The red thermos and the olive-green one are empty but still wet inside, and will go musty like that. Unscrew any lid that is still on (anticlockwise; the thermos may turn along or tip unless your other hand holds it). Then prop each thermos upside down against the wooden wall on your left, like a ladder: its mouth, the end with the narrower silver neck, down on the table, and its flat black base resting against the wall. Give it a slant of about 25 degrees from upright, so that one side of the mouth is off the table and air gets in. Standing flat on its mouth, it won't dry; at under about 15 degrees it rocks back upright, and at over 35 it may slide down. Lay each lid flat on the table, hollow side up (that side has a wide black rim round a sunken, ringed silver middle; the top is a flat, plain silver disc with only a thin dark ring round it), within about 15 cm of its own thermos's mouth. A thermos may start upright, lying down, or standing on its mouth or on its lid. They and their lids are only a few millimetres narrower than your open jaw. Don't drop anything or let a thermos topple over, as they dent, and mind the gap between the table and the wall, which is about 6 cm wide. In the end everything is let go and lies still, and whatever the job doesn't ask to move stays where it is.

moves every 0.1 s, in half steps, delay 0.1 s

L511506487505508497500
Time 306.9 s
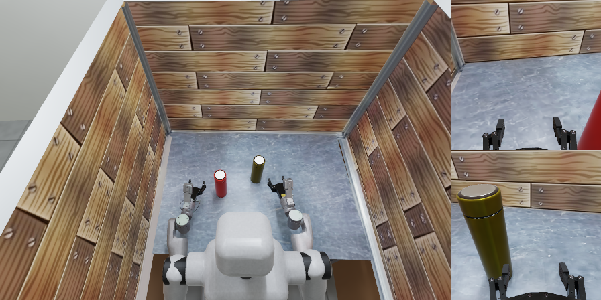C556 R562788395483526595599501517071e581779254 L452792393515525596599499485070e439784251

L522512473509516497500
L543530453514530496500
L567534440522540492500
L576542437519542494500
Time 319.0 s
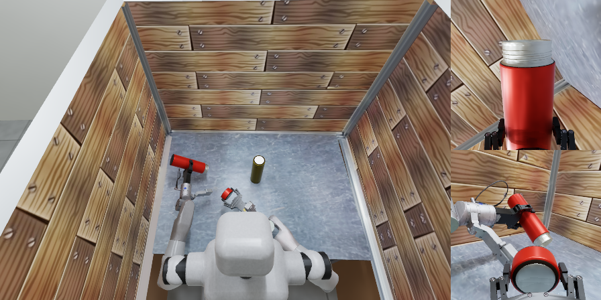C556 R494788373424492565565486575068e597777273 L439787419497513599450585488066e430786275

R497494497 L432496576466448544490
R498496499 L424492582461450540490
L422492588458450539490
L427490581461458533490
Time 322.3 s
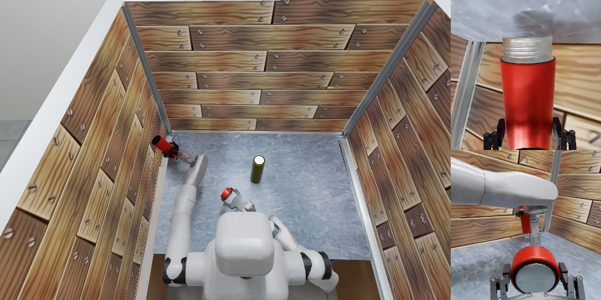C556 R494787373424491564565486575068e597777273 L402791449427538557449525418069e443757333

hold
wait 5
R497498501503500499490 L506498494
R493494502 L514494490
R492492504503498497490 L528488480
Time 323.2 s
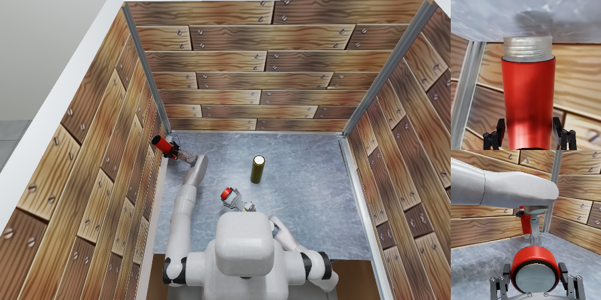C556 R493786373424491564565485575068e597777273 L403790448427538557449525418069e443758332

R494492504503496497490 L537482470
R494490504505496497490 L548478463510502495500
R494494504 L552478458520504490500
R492492506507496498490 L549484455537506477500
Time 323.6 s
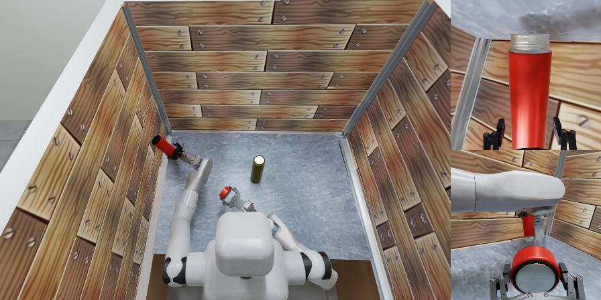C556 R492784374422490562563483576068e597778275 L411786442428537559450530419069e441765326

R489488507509492497490 L542488455550508464500
R488482511510492495490 L537492451560512448500
R486480510512492496490 L534496450567514440500
R485482508512492496490 L529498446563514432500
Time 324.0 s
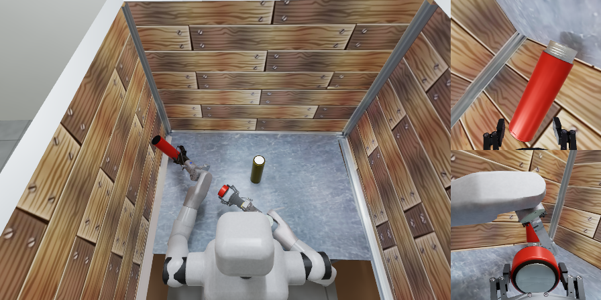C556 R489781375419488557558477578068e596778279 L421782435444530578460572444069e438778309

R486482510512492496490 L529502444556518428500
R486480510515490494490 L530494442551520424500
R484478509516488495490 L528498442545522422500
R484476509516488495490 L530496442539526420500e510516402
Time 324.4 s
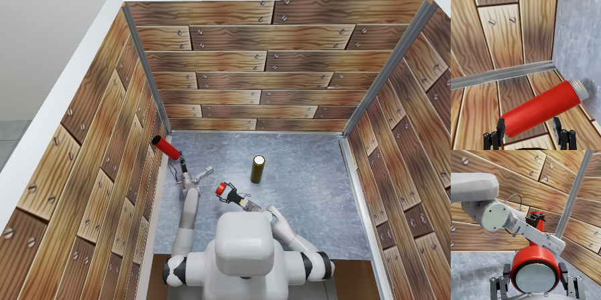C556 R486777376415485550552467579068e596778285 L429779426472517594504599483069e440787287

R484474511518488496490 L528498442534530418500e502506412
R484474511520488496490 L528494442527534420500
R484474511520488496490 L527498444519534418500
R484476509518488496490 L530496442513538418500
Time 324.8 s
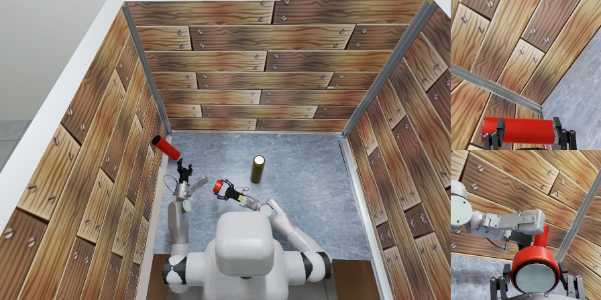C556 R483772377410482539543456578068e594777292 L437776415503501600559580497069e442788271

R487476508518488496490 L532496443508542418500e480494459
R489480507518490497490 L532498443499546422500e465492467
R491484508516492497490 L536502443493552426500
R490486505514492496490 L536496443489554427500
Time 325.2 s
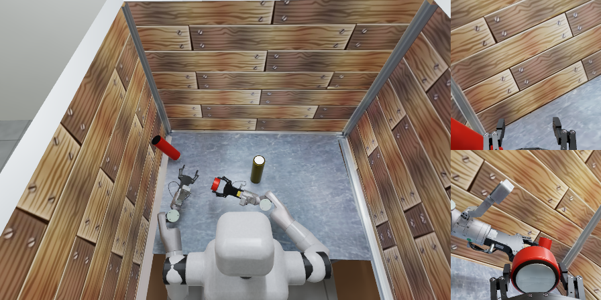C556 R480767377407479529536445575068e593776298 L446773403533486593591532473069e440788264

R490484505515490499490 L539496441482556429500
R492484506515490499490 L539496439476558433500
R493486508513492498490 L542496438471562435500
R494490504511496499490 L544494437467564442500e454488506
